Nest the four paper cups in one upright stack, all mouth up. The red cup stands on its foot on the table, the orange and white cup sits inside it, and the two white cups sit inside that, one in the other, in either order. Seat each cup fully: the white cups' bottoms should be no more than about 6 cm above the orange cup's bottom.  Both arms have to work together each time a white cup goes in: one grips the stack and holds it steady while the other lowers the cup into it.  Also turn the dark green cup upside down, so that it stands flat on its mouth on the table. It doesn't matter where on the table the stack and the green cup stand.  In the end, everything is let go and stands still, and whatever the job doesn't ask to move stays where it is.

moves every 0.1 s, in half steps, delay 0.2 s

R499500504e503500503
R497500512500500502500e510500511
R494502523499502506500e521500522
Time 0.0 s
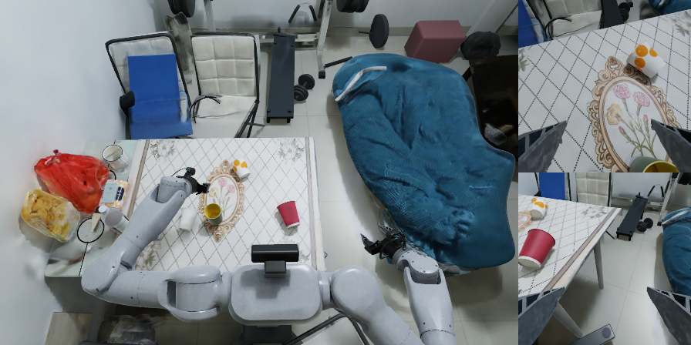C561 R603784339468558575593503538082e605715223 L434783389516582555596500473083e389726283

R491504535496502509500e531500532
R485506546493500511500e540502545
R480508557493500513500e547500559
R472510563490500514500e551498570
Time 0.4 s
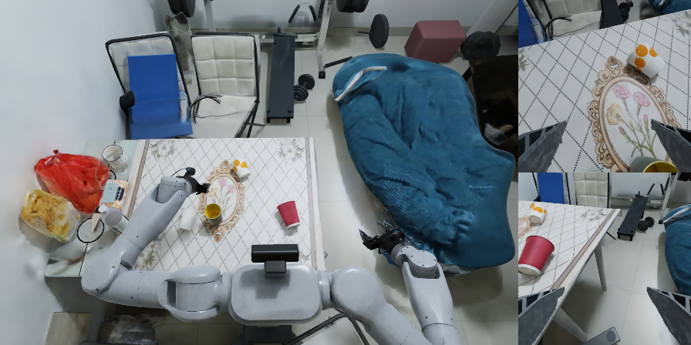C561 R601784344466558574593509536082e609715228 L434783389516582555596500473083e389726283

R465516567486498513500e551496583
R457518572483498512500e551496595
R449522572481498512500e548492605
R439524569477496509500e541490615
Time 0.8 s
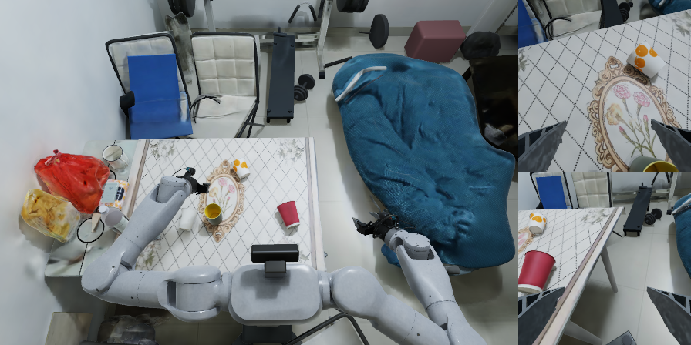C561 R596787357461560570592522533082e618714242 L434783389516582555596500473083e389726283

R432530566474494506500e533486624
R425530562472492503500e523484631
R419532552469490501500e511480637
R413530542467488498500e499476638
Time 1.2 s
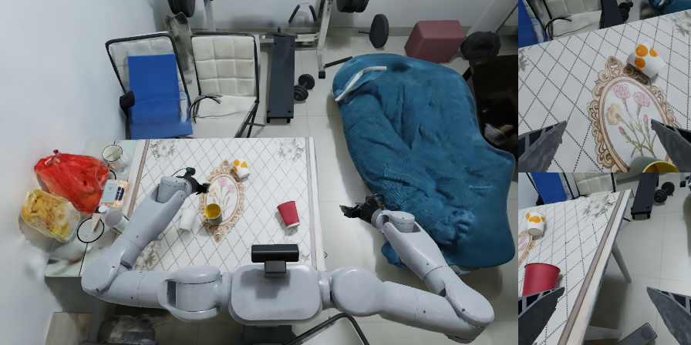C561 R585792370456568559590534528082e625712264 L434783389516582555596500473083e389726283

R408536529465488493500e484476638
R410532523466486489500e472470635
R411520519470484486500e459468630
R414520507471484485500e449468621
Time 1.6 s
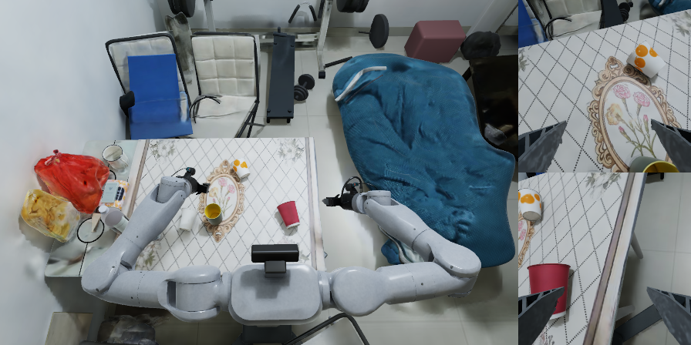C561 R569799377455581537589539523082e624708290 L434783389516582555596500473083e389726283

R419520496471482483500e439468613
R424514491472482481500e431470604
R429510486474482479500e427470593
R434508484478482480500e424472580
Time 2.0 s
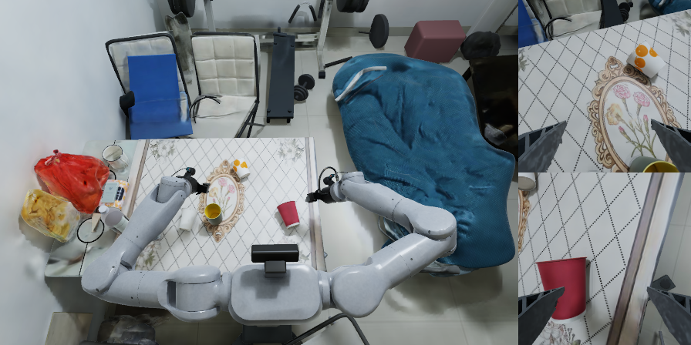C561 R553803377461591514591535522082e615702313 L434783389516582555596500473083e389726283

R443506482482484481500e425474568
R449502481484486482500e430478557
R457500481485486484500e435480546
R463500483489488487500e441484537
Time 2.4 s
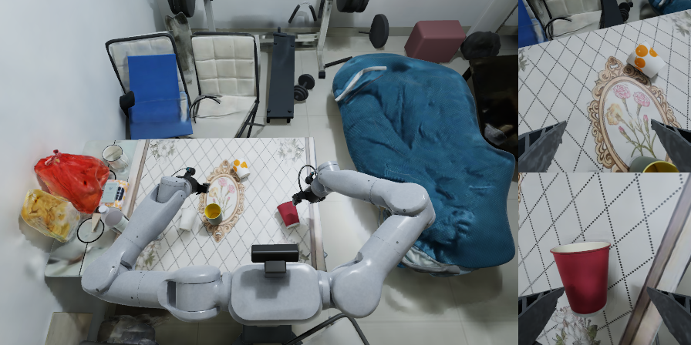C561 R540804373473596495592528526082e601697328 L434783389516582555596500473083e389726283

R474500487491490487500e452486527
R482498491494492490500e464490520
R489498495498496493500e479494511
R497500497e491498504
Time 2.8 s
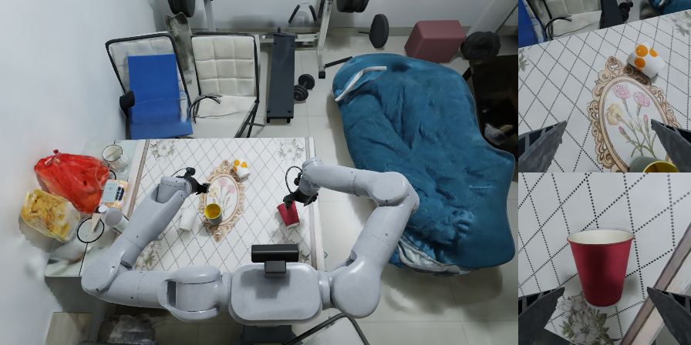C561 R534804369481597485593522531082e591694335 L434783389516582555596500473083e389726283

hold
hold
hold
hold
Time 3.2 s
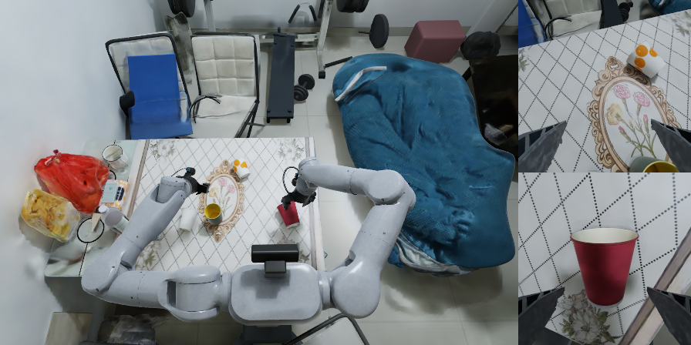C561 R533804368484597484593521531082e588693336 L434783389516582555596500473083e389726283

R498512500
R495522497500498500500
R494524492
R493524494
R493528496
R493532494e481506512
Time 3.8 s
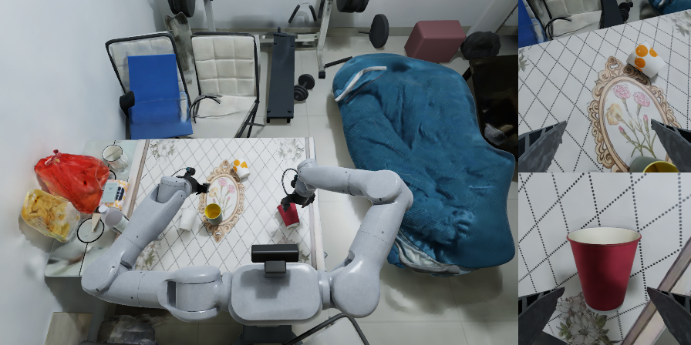C561 R532808368484598484592520532082e587695337 L434783389516582555596500473083e389726283

R492532492e479506511
R499520496
R497520497
R497528497
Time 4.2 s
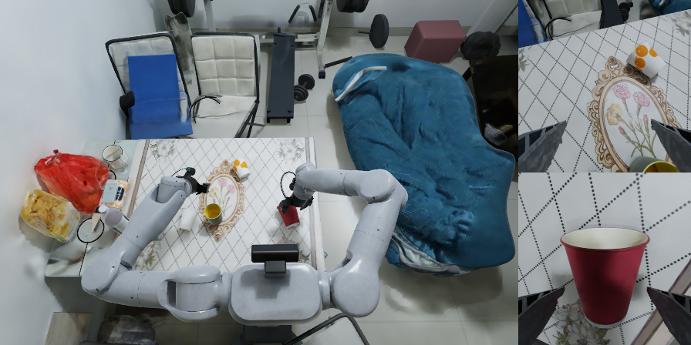C561 R531813367484597484592520532082e584697339 L434783389516582555596500473083e389726283

R494532492
R494532492
R495522495
R497522495e484506506
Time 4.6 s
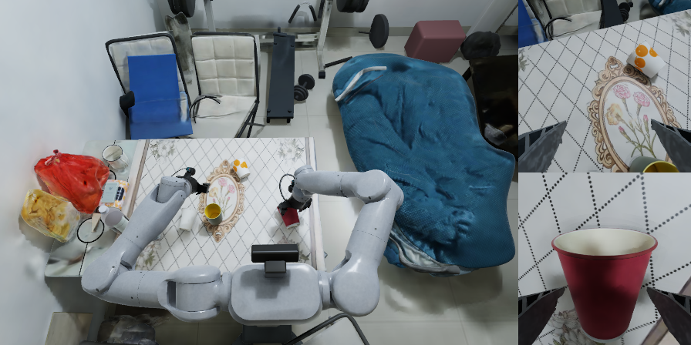C561 R530818367484597484592520532082e583700340 L434783389516582555596500473083e389726283

R495526497e482508508
R499518496
R499508496500498500494
R500502498500498500494
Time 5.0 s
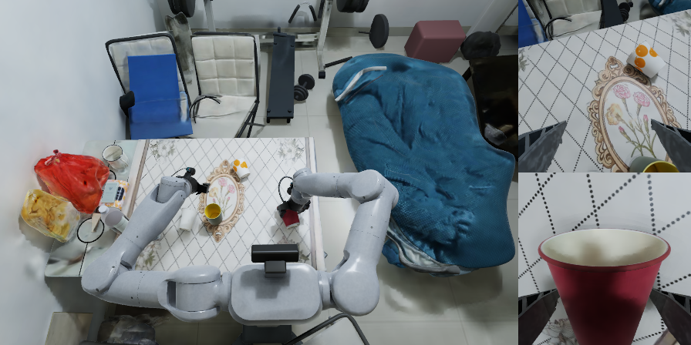C561 R529822366484597484592520532082e580702341 L434783389516582555596500473083e389726283

R500502498500500500488
R500502498500500500488
R500502498500500500488
R500502498500500500494
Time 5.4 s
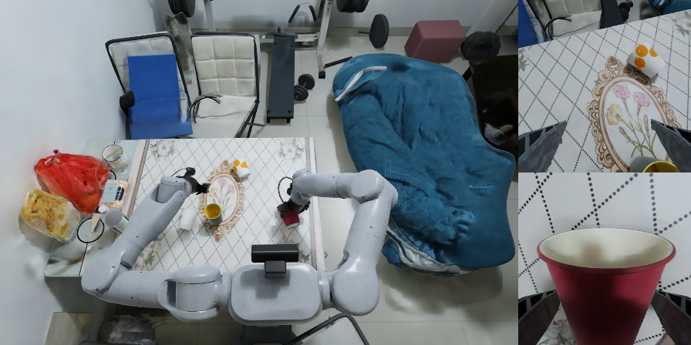C561 R529822366484598484592520533076e580702341 L434783389516582555596500473083e389726283

R500502498500500500494
R500484498500500500494
R500464498500500500504
R500438502
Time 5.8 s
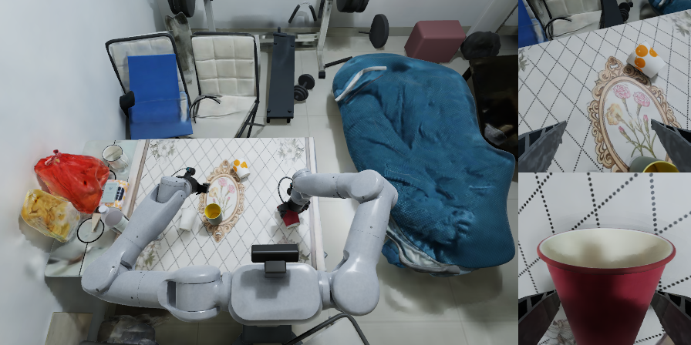C561 R529822366484598484592520533076e580701341 L434783389516582555596500473083e389726283

R499424504
R499450504
R499480506
hold
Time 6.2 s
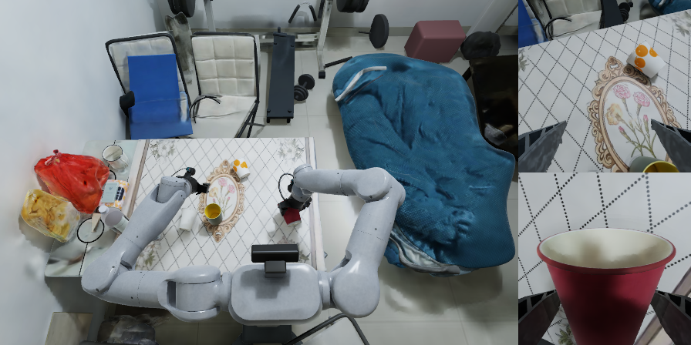C561 R529812366484598484592520533076e582695339 L434783389516582555596500473083e389726283

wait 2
R493492502507498506500
R484486504516494510500
R475484502519494513500
R471484501517494515500
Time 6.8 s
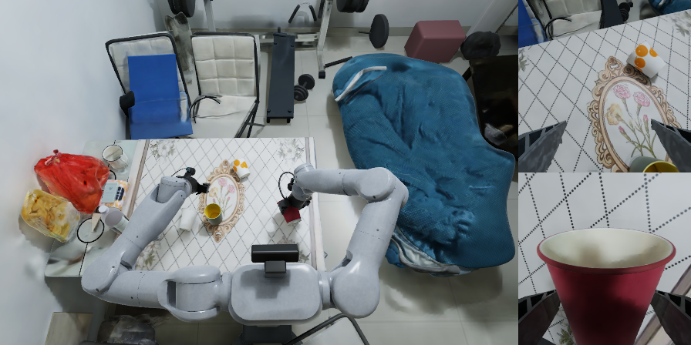C561 R529810367483598488591521535076e584693338 L434783389516582555596500473083e389726283

R471484501517492515500
R481488501512496509500
R480492499512496509500
R474492504516494510500
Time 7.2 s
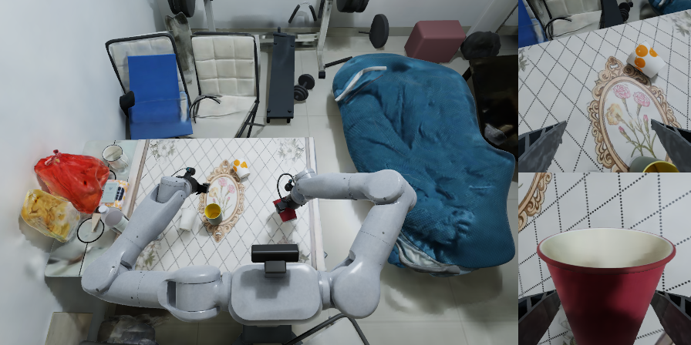C561 R524807367474597499587524542076e588692336 L434783389516582555596500473083e389726283

R469492501516494512500
R475494500512496511500
R476498498512496511500
R471498499516494512500
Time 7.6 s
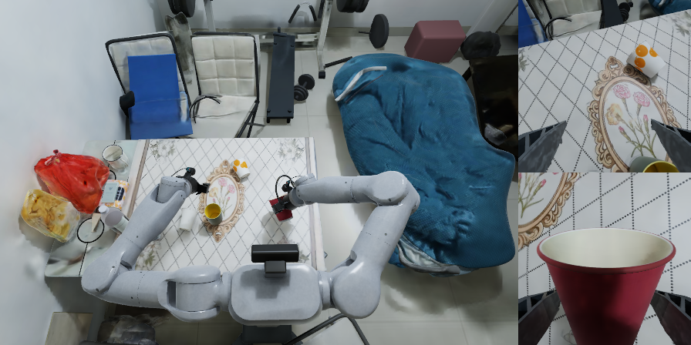C561 R519806369468594509584524548076e591692335 L434783389516582555596500473083e389726283

R468500496516492512500
R474500496512494509500
R474502496512496509500
R471502499516494512500
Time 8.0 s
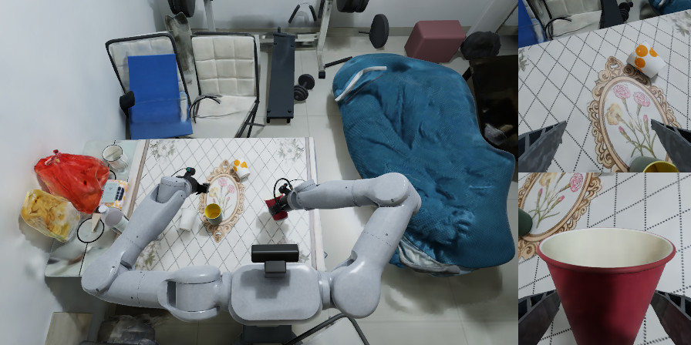C561 R514805370461590517580525554076e592694334 L434783389516582555596500473083e389726283

R470504497516492512500
R478506497510496509500
R477508494510496509500
R472508497516492512500
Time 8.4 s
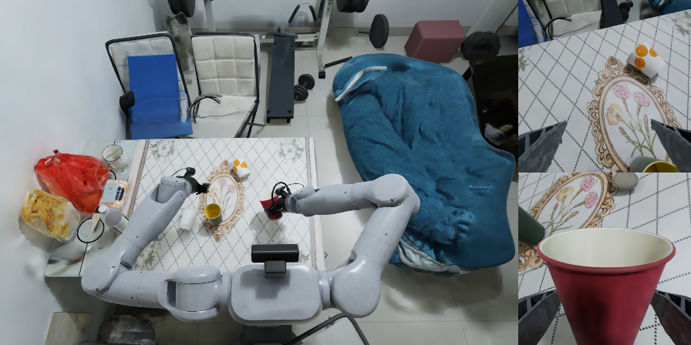C561 R508805371453584526576524561076e592697335 L434783389516582555596500473083e389726283

R470510495517492513500
R484510492510496509500
R484512492510494509500
R476512498517492513500
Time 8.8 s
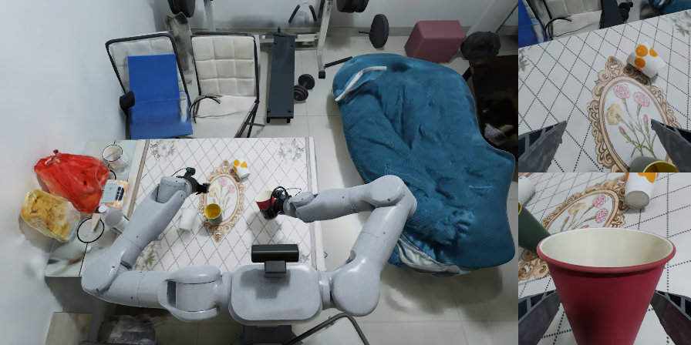C561 R503805371445577533571523566076e592701335 L434783389516582555596500473083e389726283

R476516496517494513500
R479520495517494513500
R480520497517492513500
R484520496516492510500
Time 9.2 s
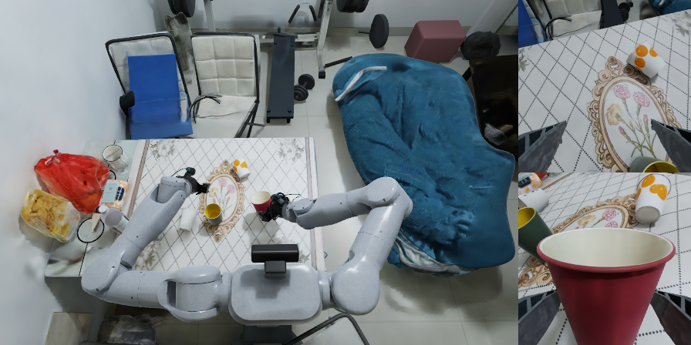C561 R498806372437566540566520572076e591706336 L434783389516582555596500473083e389726283

R484518496518494511500
R486518497517494513500
R489522493514492512500
R493518494509496506500
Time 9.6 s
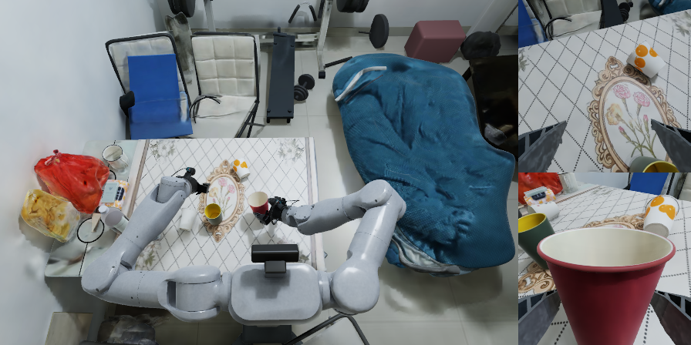C561 R494808372429554545561514578076e589712337 L434783389516582555596500473083e389726283

R495516495511496507500
R493512496514494510500
R497518497512494509500
R495516497513496507500
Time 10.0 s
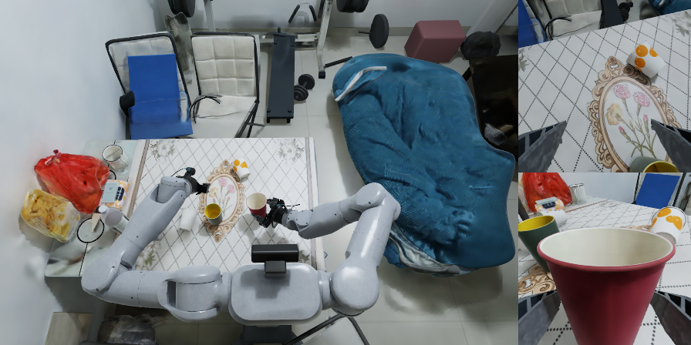C561 R492810372424544547556511582076e587718338 L434783389516582555596500473083e389726283

R497512495507498504500
R496512493507496506500
R497508497511494507500
R499514496511496507500
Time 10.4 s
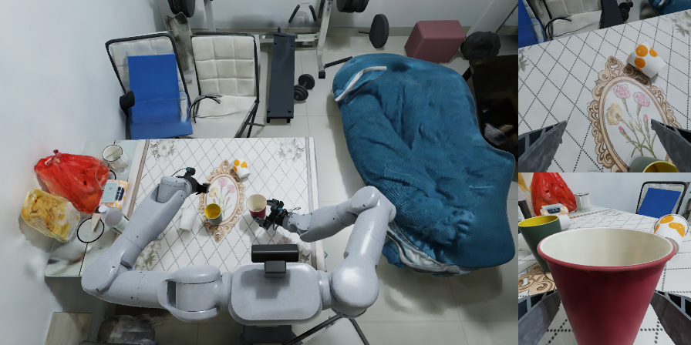C561 R492812372421538548554507584076e585723337 L434783389516582555596500473083e389726283

R499512498511496507500
R497514495511496507500e506540483
R497510495505498505500e515534481
R504512499501502502500
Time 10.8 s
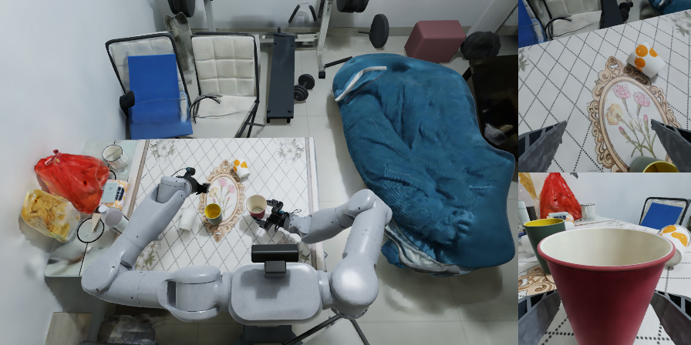C561 R491813372417528548550502586076e584728336 L434783389516582555596500473083e389726283

R502510500501500502500
R500510500501498502500
R497510497503498503500e508524485
R497508497e513526483
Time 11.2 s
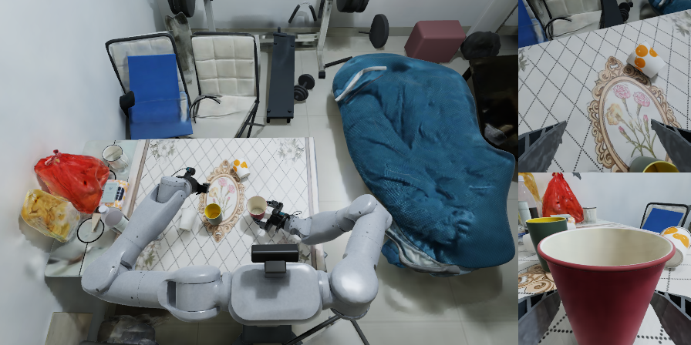C561 R491815372416525548550501587076e585732334 L434783389516582555596500473083e389726283

R502512499501502502500
R504508501
R500504498
hold
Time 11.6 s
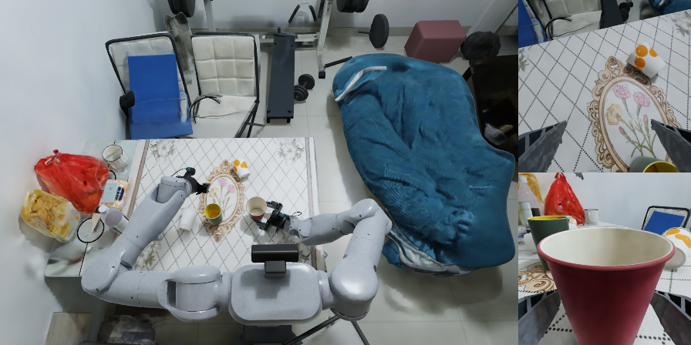C561 R491816372415523548549500587076e586736332 L434783389516582555596500473083e389726284

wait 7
L518510517497492495500
L537520534492486490500
L557526543491486485500
L556524547493486486500e534538562
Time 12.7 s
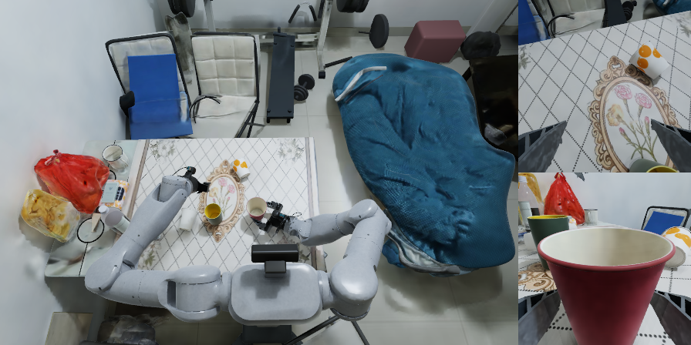C561 R491817372415523548549500587076e586736332 L435785391514583554597498477083e391729286

L558526547493486486500e532520564
L533514535498490493500
L539514534496490493500
L544522540494486490500
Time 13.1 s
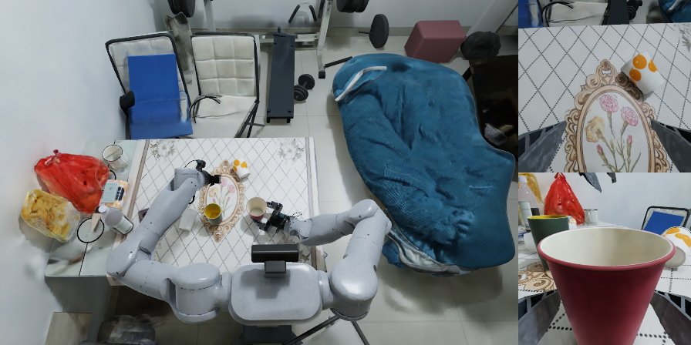C561 R491817372415523548549500587076e586736332 L445790399516584551599489487083e398738298

L561526546493488488500e539512559
L540520531494492492500e520492544
L533516535496490493500
L539524543492484490500
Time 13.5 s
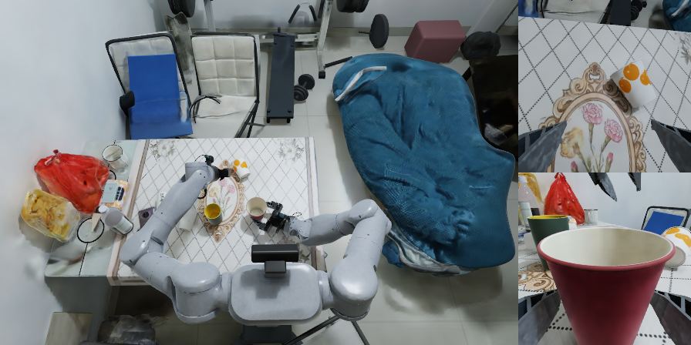C561 R491817372415523548549500587076e586736332 L453794406518585549598482496083e404742305

L551528544491484487500
L537518532494488490500
L529516526494488490500e524496529
L525518525492486490500e524492529
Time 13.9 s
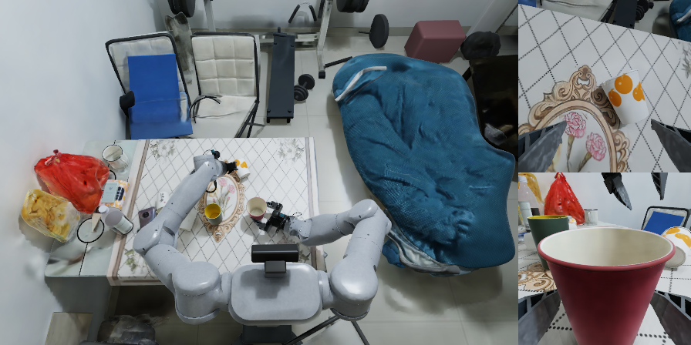C561 R491817372415523548549500587076e586736332 L460799413518586547597476506083e412744314

L521516524494486492500
L518512519496488493500
L515510514496492493500
L511508513496490493500
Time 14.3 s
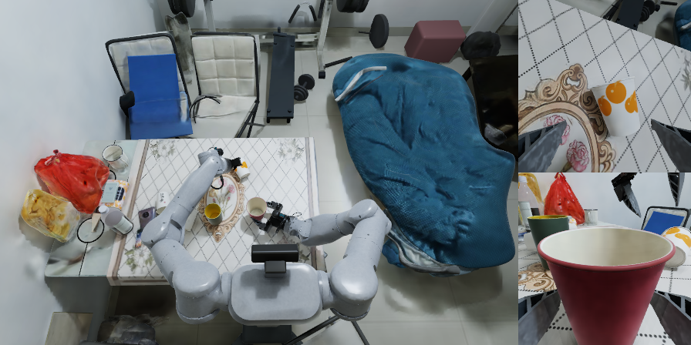C561 R491817372415523548549500587076e586736332 L465802418520587545594470517083e417744319

L507506512494488490500
L508506510494490492500
L504506509496490493500
L508506508496490493500
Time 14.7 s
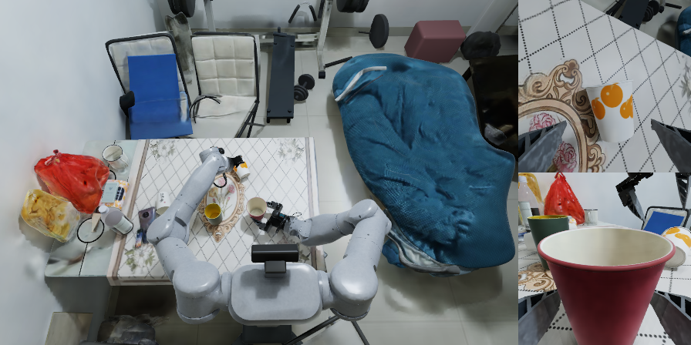C561 R491817372415523548549500587076e586736332 L468805421522588543590465525083e421745322

L504506507496490493500
L505504505496490493500
L501502504494488492500
L501502502495492495500
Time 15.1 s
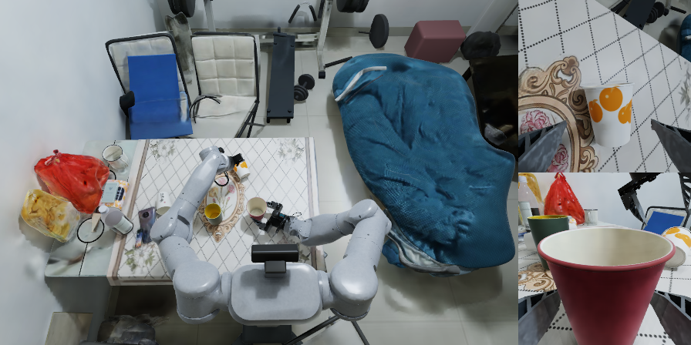C561 R491817372415523548549500587076e586736332 L469806422523588541586462533083e424746323

hold
hold
hold
L505510505
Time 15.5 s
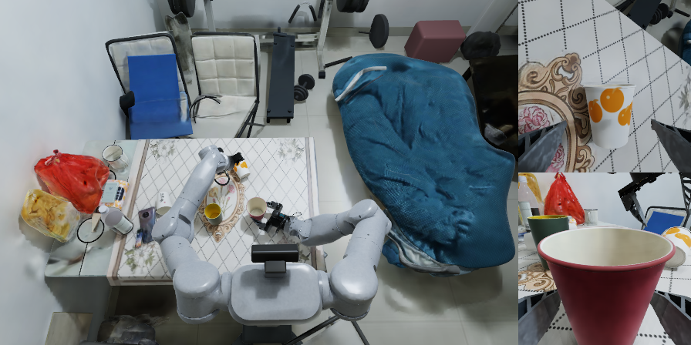C561 R491817372415523548549500587076e586736332 L469806422524588540584460537083e425746324

L510520511
L513534516
L514540518
L514544520
L511544523
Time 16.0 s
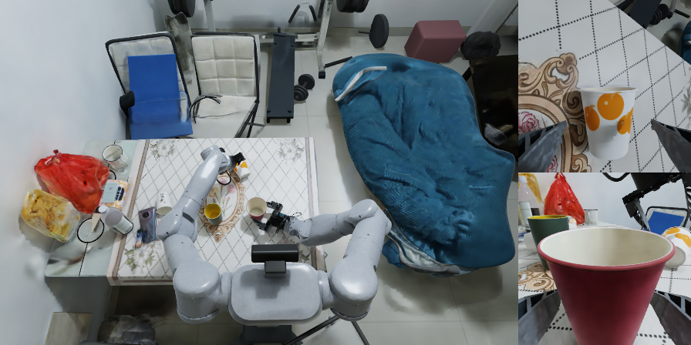C561 R491817372415523548549500587076e586736332 L470811425524588541583460538083e429746326

L505540528
L502536533
L499522529
L497512522
